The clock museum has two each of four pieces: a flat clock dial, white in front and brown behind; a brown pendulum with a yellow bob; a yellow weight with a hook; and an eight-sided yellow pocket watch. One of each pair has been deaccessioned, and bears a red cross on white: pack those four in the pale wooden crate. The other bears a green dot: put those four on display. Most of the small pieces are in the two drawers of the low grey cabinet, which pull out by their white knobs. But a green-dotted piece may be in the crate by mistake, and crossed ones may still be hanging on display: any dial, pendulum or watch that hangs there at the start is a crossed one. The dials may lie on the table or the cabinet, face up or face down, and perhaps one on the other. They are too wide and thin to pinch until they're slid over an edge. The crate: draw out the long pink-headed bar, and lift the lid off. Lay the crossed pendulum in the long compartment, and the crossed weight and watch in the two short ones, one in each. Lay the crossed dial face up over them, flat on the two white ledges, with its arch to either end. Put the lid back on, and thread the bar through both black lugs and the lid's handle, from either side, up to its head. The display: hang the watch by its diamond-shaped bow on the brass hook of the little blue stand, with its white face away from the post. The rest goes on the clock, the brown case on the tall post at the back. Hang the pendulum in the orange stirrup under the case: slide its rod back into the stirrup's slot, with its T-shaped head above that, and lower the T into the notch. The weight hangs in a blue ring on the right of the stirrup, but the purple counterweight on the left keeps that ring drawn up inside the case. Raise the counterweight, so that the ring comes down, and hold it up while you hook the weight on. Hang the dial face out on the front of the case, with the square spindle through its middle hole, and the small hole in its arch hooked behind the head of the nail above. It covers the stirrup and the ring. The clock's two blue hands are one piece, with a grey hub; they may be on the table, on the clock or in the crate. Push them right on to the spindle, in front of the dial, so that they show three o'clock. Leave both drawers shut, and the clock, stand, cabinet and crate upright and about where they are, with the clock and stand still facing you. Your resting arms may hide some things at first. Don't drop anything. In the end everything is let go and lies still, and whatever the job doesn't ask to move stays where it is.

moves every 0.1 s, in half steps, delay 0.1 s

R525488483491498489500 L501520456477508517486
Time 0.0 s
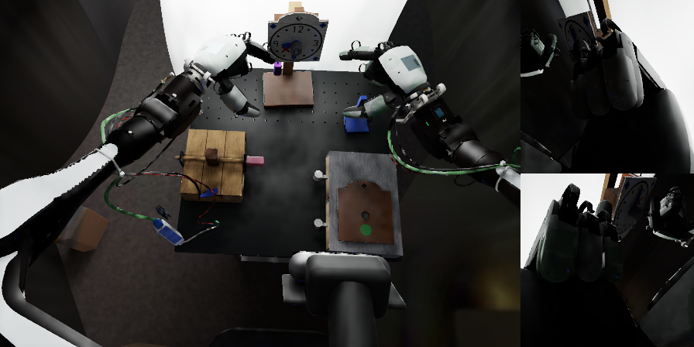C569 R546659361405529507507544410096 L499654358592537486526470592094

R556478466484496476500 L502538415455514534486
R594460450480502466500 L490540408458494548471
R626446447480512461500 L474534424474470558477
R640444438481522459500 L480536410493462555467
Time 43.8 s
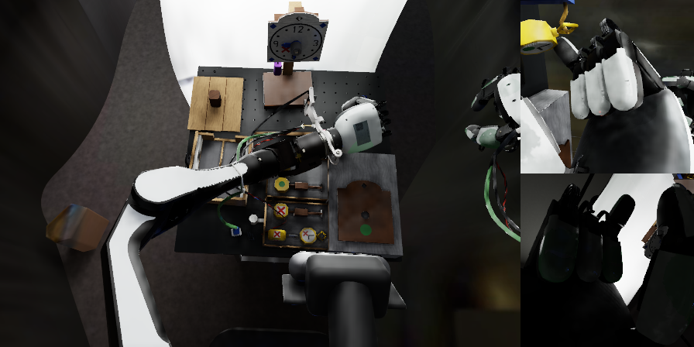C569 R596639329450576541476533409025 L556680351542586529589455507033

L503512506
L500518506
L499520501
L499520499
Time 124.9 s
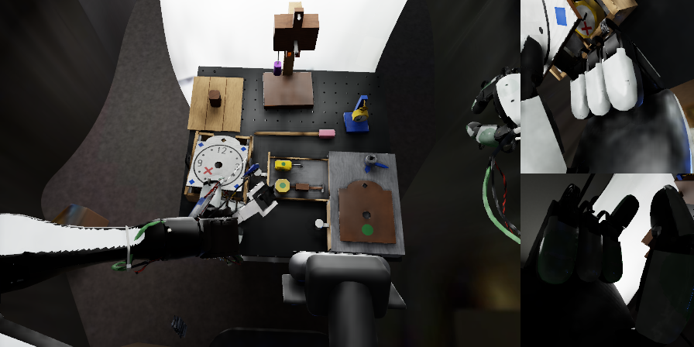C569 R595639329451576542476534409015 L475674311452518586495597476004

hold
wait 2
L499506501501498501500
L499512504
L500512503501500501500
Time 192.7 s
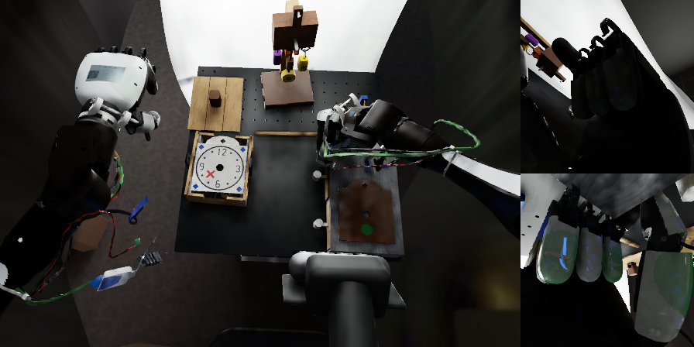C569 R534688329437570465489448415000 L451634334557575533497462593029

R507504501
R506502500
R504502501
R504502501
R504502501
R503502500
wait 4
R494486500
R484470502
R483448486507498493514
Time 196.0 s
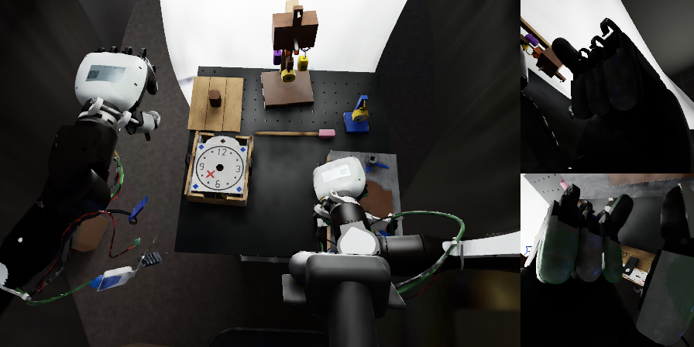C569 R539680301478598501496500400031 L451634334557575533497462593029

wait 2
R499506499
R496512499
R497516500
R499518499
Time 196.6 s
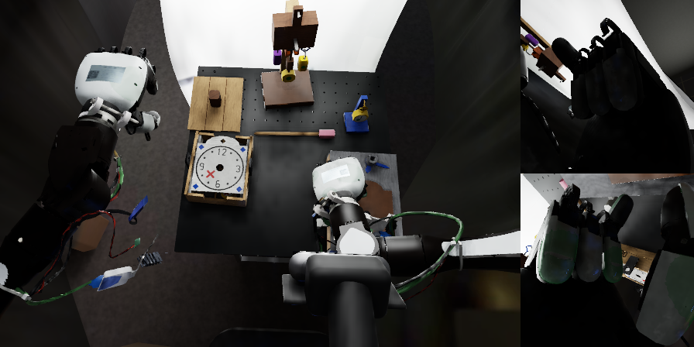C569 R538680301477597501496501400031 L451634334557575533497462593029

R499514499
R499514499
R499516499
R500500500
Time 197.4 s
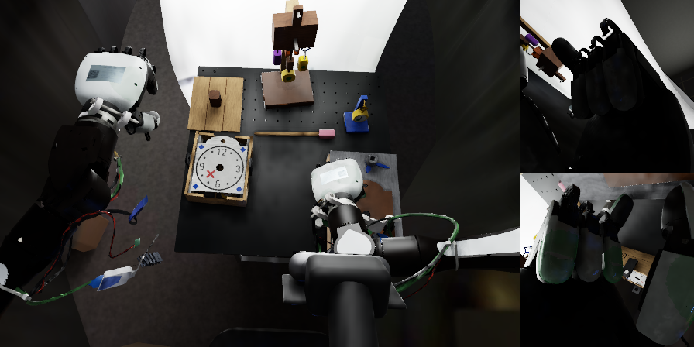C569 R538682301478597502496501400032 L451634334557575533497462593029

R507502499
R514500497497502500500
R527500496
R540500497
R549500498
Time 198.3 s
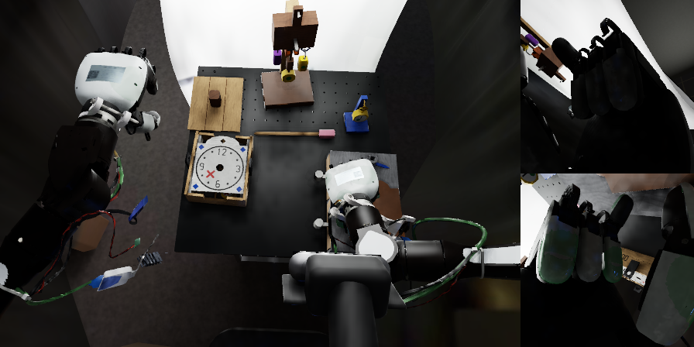C569 R545681301475597502498501400032 L451634334557575533497462593029

R535504496
R534506497
R532506496
R531506494
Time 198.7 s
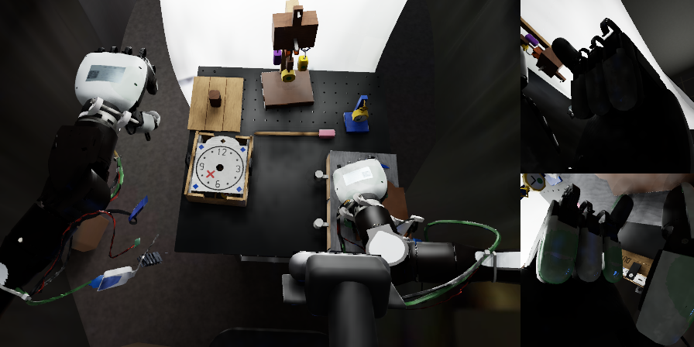C569 R548681301475597502498502400032 L451634334557575533497462593029

R531506494
R524506496
R521506496
R516506496
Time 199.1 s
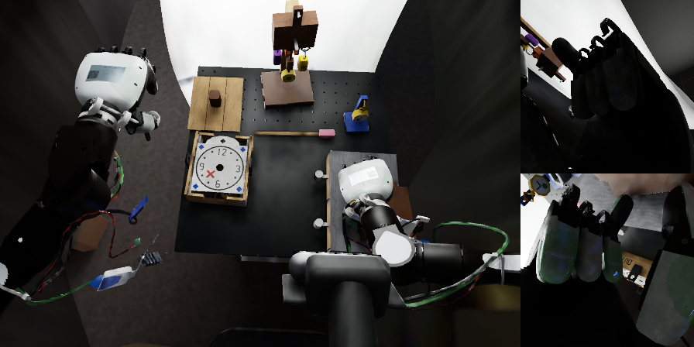C569 R551681301476597502498502400032 L451634334557575533497462593029

R514506494
R513506496
R513506496
R510506496
R510506496
R510506496
R507506496
R513506496
R520506494
R524506496
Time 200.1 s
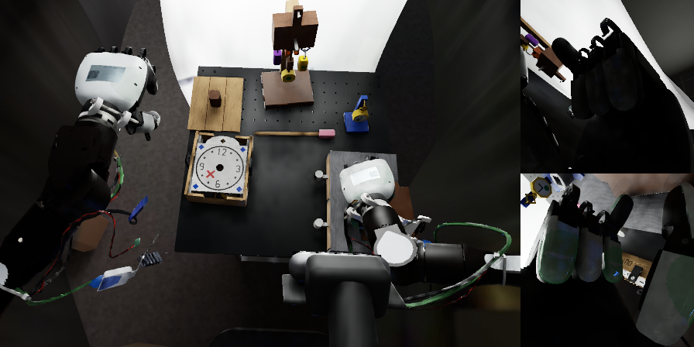C569 R552681301476597502497502400032 L451634334557575533497462593029

R524506496
R521506496
R516506496
R513506496
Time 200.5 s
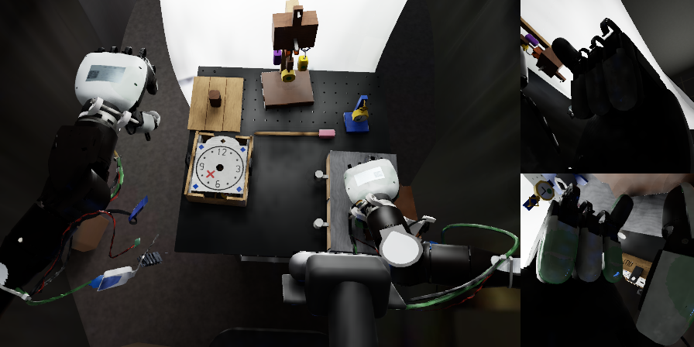C569 R553681301476597502497502400032 L451634334557575533497462593029

R510506496
R510506496
R508506494
R508506494
R510506496
R504496496
R501486496
R500468497493504504500
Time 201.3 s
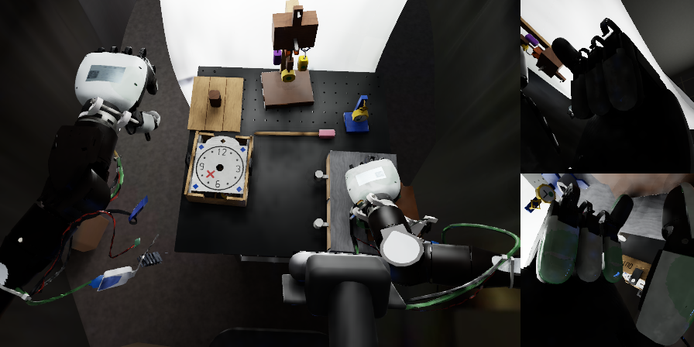C569 R555681300478597501496500400032 L451634334557575533497462593029

R497452503493506510500
R526446511480516523500
R557448514466526531500
R586452521456538538500
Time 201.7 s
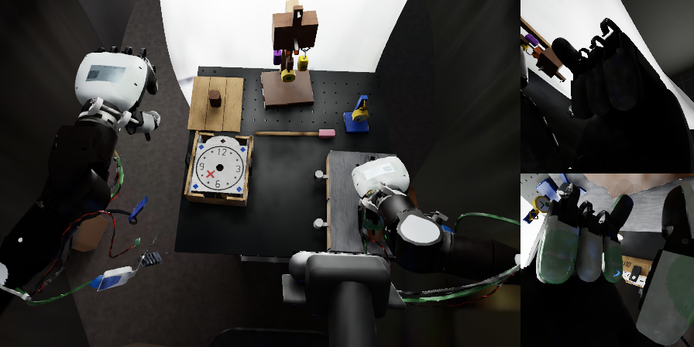C569 R557676296471595485493482402032 L451634334557575533497462593029

R602454528455544540500
R596466528454548541500
R589476526452548540500
R578490524451544536496
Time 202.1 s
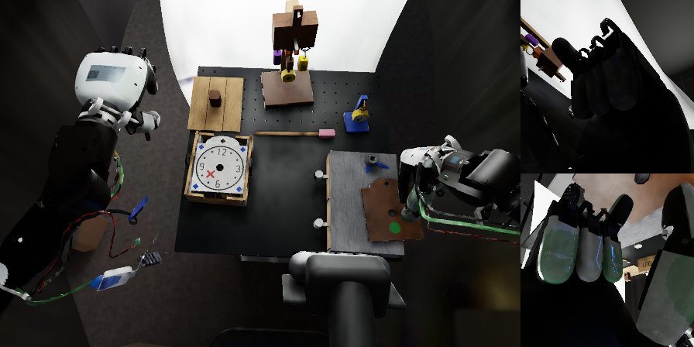C569 R574670297445575463480445419032 L451634334557575533497462593029

R565500522451540533500
R552512518452536531500
R544520515452532529500
R535528512453528524500
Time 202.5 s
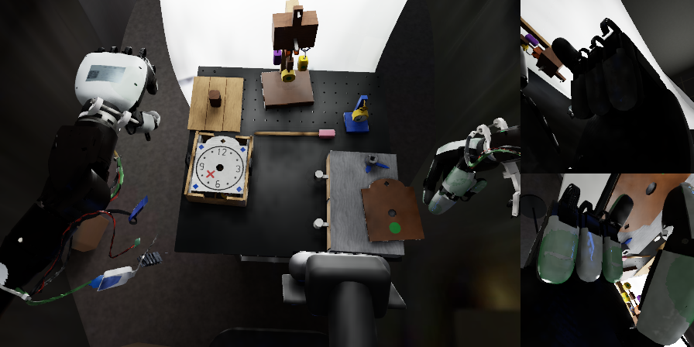C569 R586670299420544459481417448032 L451634334557575533497462593029

R528534511455526520500
R521538510458524520500
R516542507459520519500
R497552503466514514500
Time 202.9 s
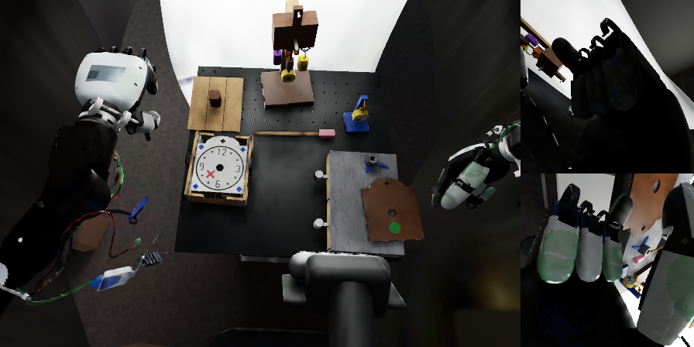C569 R593673300408517466491403476032 L451634334557575533497462593029

R477560503472510511500
R460558500482504507500
R452556497490498501500
R466534497
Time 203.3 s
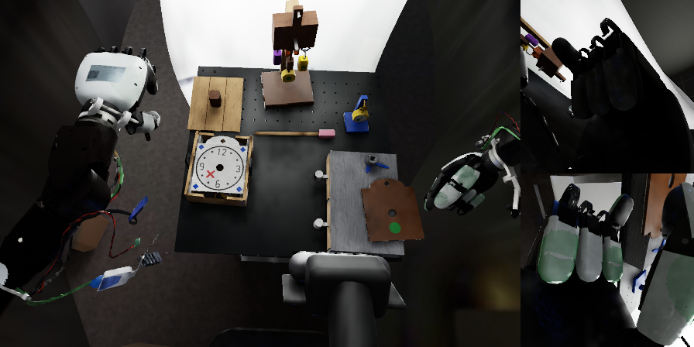C569 R591682301404507472496400491032 L451634334557575533497462593029

R482516499
R492506500
hold
hold
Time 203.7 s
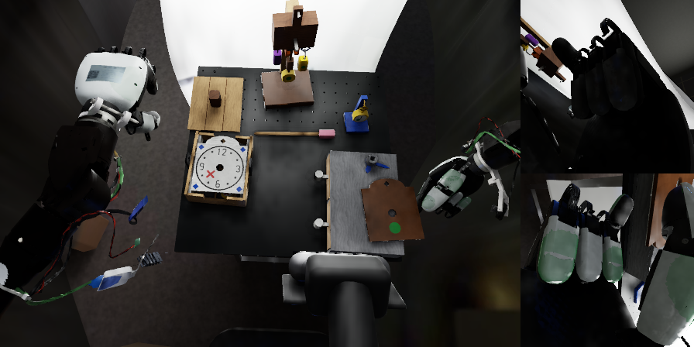C569 R587685300405505470497400492032 L451634334557575533497462593029

hold
R489500497
R480500494
R484498496
R486498497
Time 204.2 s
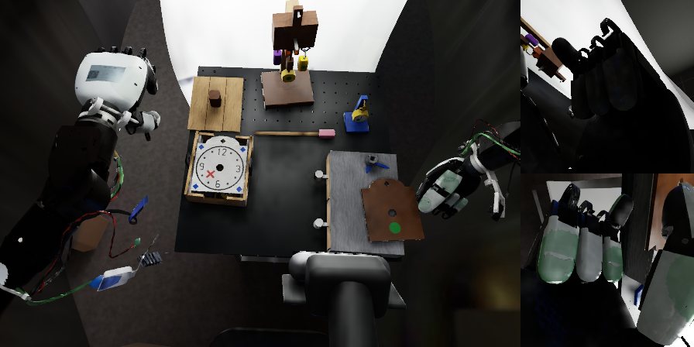C569 R585685300405506470496400493032 L451634334557575533497462593029

R489498497
R487498496501502501500
R486498494
R491498497
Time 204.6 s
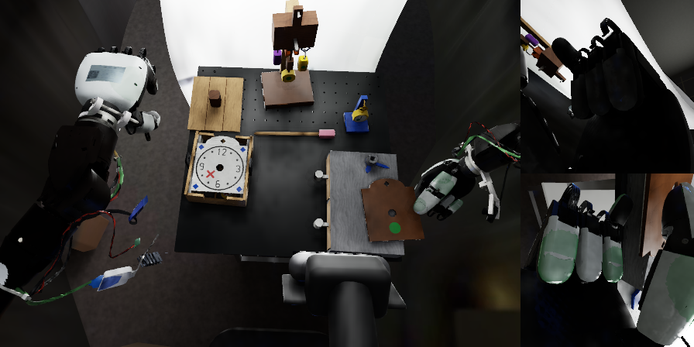C569 R582685299405506470497400493032 L451634334557575533497462593029

R491498497
R489500497
R491500497501500499469
R496498499501500499469
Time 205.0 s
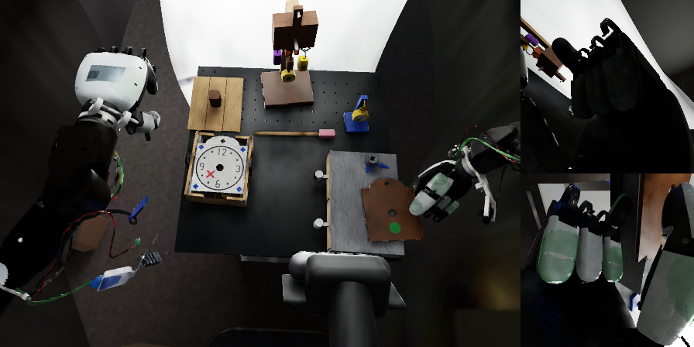C569 R580685298404505471497400493026 L451634334557575533497462593029

R501498501501500499481
hold
hold
hold
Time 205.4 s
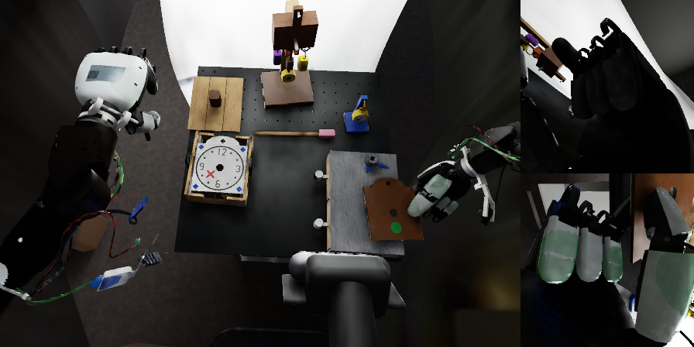C569 R580685298405506471496400492004 L451634334557575533497462593029

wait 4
R500482500
R499464499
R483438503513492510499
R469420509524484518499
R441410517541474529499
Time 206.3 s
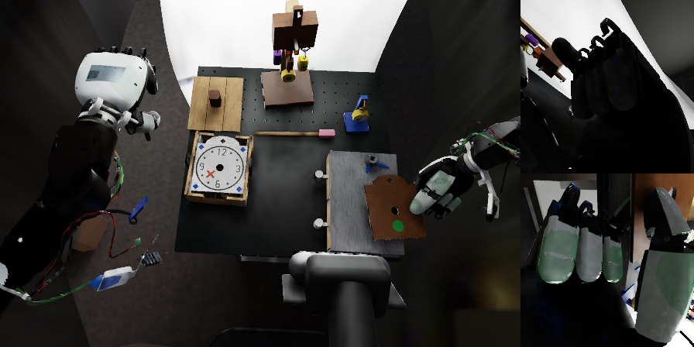C569 R578679299406506468498401488004 L451634334557575533497462593029

R424406523553468538499
R410408526558464543499 L531492483506522506500
R405412527560464542499 L561484464513542513500
R403420525560464542499 L589484441514570514500
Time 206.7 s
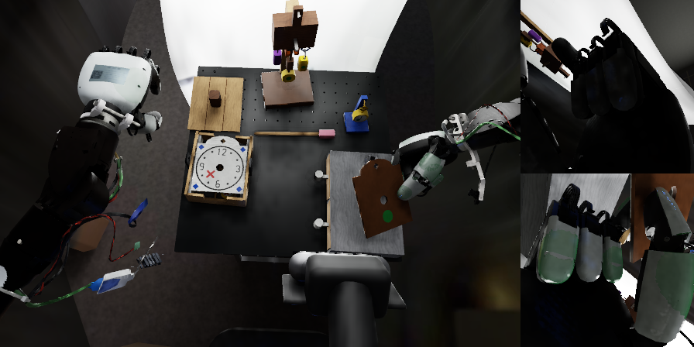C569 R564663303415499447527414457004 L454633333558576530506460591029

R403424525558462543499 L601486429513588515500
R401434523557462542499 L601484426513582515500
R398444523555462541499 L599482431514568514500
R394452522554462542499 L600480436514570517500
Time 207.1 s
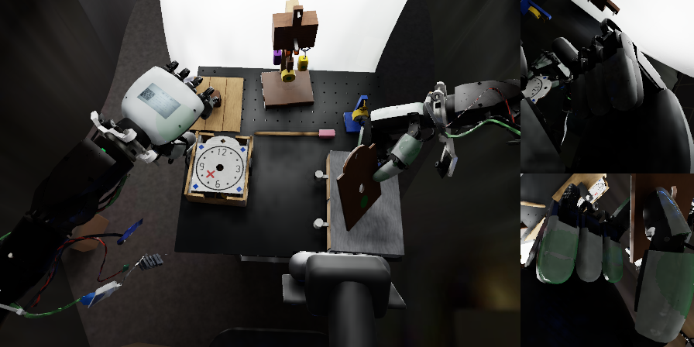C569 R548650308432506427561449439004 L474631319557582505556457570029

R394460519554460542499 L606476436514578520500
R394470519554460539499 L603474441516578527500
R395476518553460538499 L596474448520576534500
R395482515550460538499 L590472454521572541500
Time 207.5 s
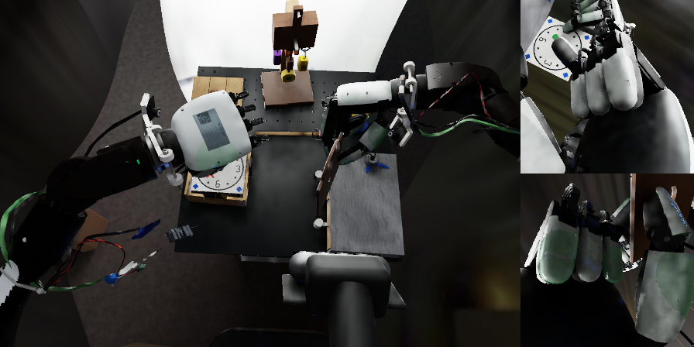C569 R531644313449523417584493446004 L491629307539591489588466532029

R394486513550458538499 L589474456523570548500
R412490506537466528499 L583474461527566552500
R431494499524474521499 L580476461529564556500
R459498496511484511499 L565480468524550544500
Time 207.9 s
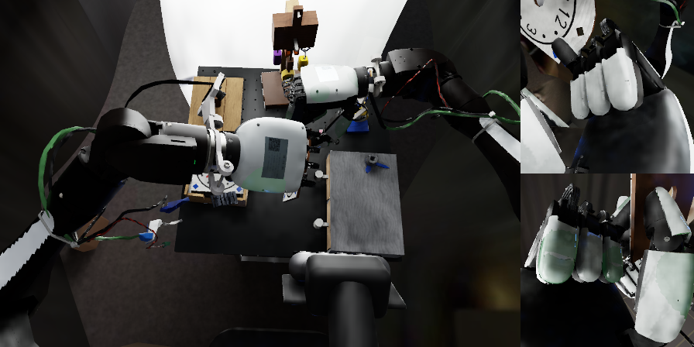C569 R516642317461541417592527470004 L503626299503600492599496489029

R480500497501494504499 L551482474519538532500
R489500503 L534484483510520515500
R489498503 L521488490504510504500
R490496501 L514490494
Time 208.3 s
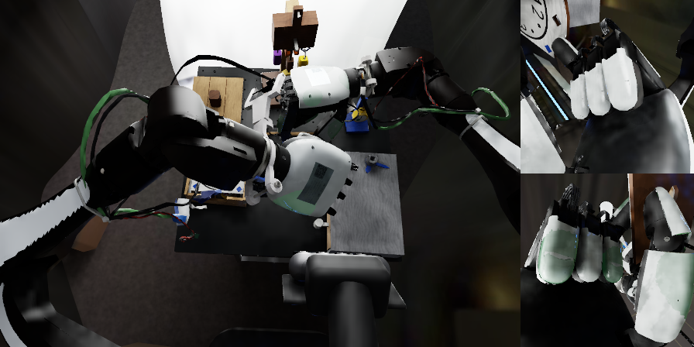C569 R514642316465543417592530476004 L509625296482598504594518471029

R490496501 L508494497
R496498499 L504496501
L501496501
L501496501
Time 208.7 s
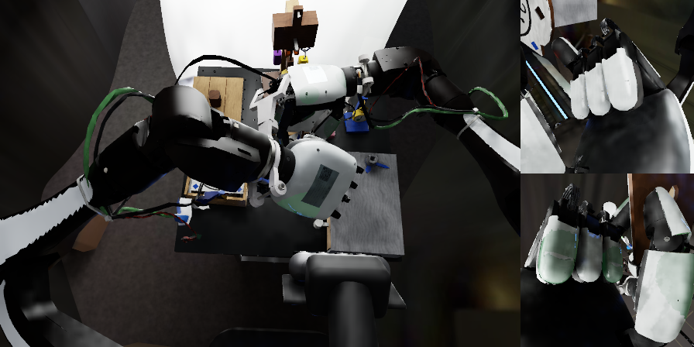C569 R512642317463542417592531475004 L511624296483598503594518470029

hold
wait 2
L501510501501498504500
L504518504503494508500
L503516503504496507500
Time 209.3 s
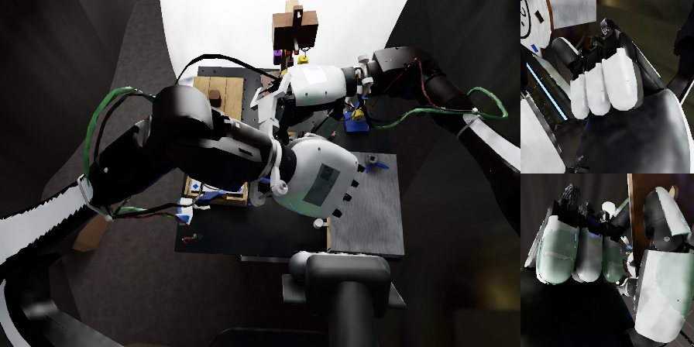C569 R512642316463542417592531475004 L511624296482598504594518472029

L504518499503500508500
L501520501503498508500
L500522503503496508500
L499524501501496510500
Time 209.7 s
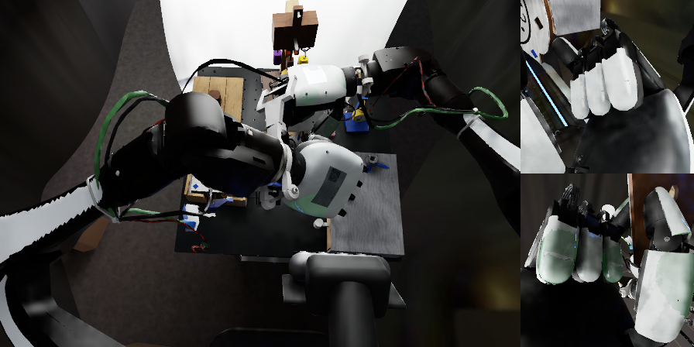C569 R512642317463542417592530475004 L512626297479597507594522474029

L500518500500498508500
L500516500501498507500
L500516500501498507500
L500514500500500506470
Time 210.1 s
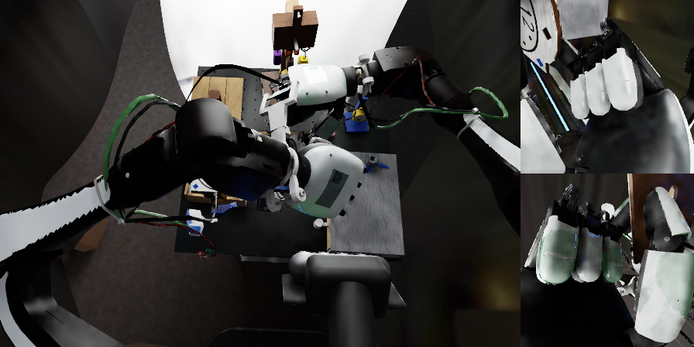C569 R512641316463542417592531475004 L512629298474596507594527477029

L501508496500502503470
L500506497499500501483
R501506499 L499506499
R500504500 L499506499
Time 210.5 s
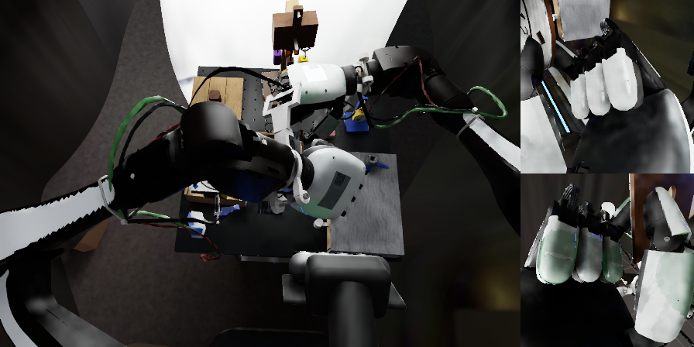C569 R512641316463541417592531475004 L513630298473596508593528477004

L499504499
L497504500
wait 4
R500500500500500500520
R500500500500500500520
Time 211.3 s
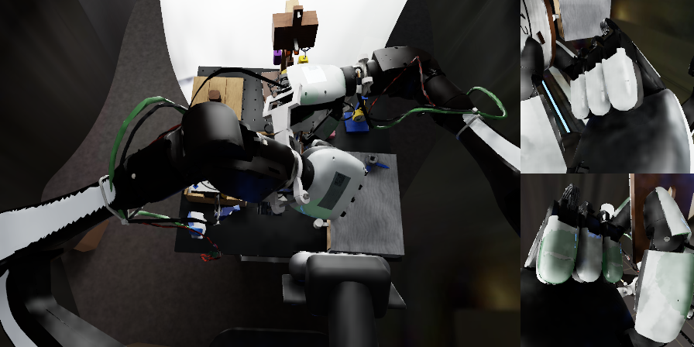C569 R512641316463542417592531475004 L512630298473596507593528477004

R500500500500500500514
R500500500499500499509
R500500500500500500507
R500500500500500500505
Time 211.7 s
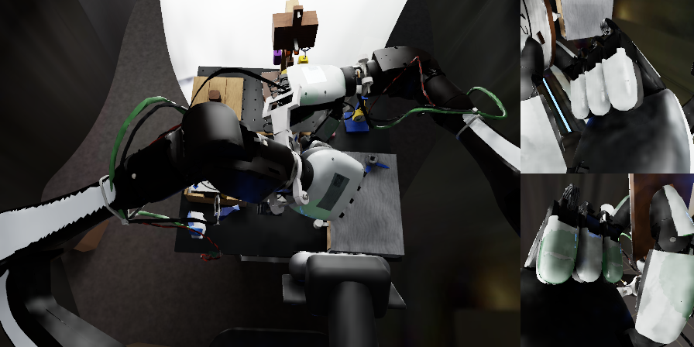C569 R512641316463542417592531475013 L512631298472596507593529477004

R500498500500500500505
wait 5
R507494518
R513486538
R527484546503510500500 L501500504500496500500
R536486544506518500500 L501500510501492499500
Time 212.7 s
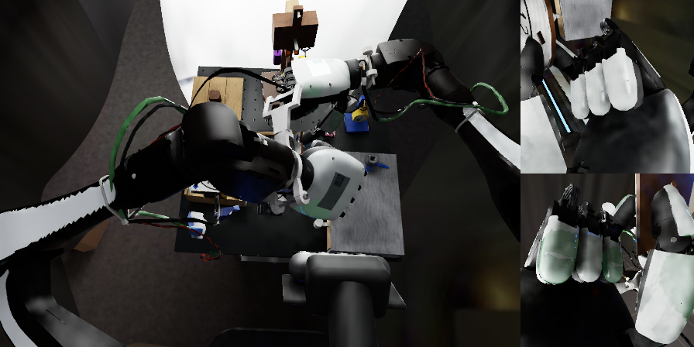C569 R514640320463542417592530474015 L512631298473596507593528478004

R564492526508532497500 L506498540501472493500
R589496518511546497500 L510498564501450487500
R619498511513560493500 L516496589504434484500
R639498510513570490500 L522496597504428482500
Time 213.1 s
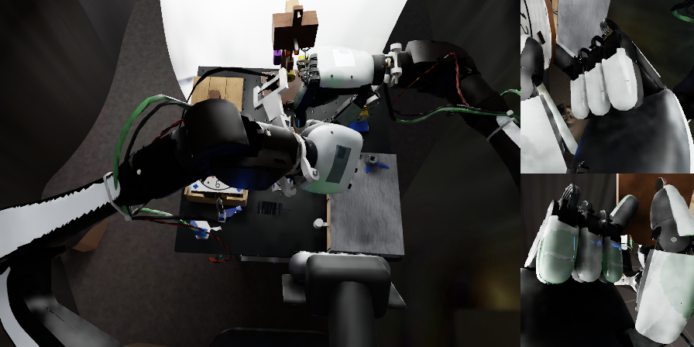C569 R522639325447547429585531458015 L512630307477597500597523504004

R654498509515582487500 L528496600506428480500
R663496506515588484500 L530496600504428482500
R673504499513594479500 L532498599503430483500
R682512492507598473500 L533498600503430483500
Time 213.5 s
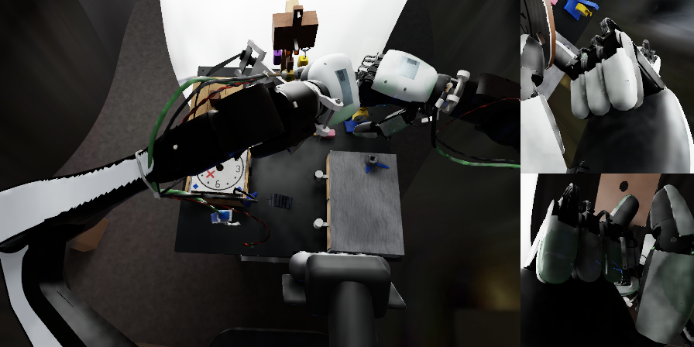C569 R544640327427557463561531427015 L515629328495600494582508557004

R685506495507612470500 L533500600501428484500
R681494504513622470500 L532500599501428487500
R674484509517602474500 L533498595501430487500
R664484502511582480500 L535498590500432486500
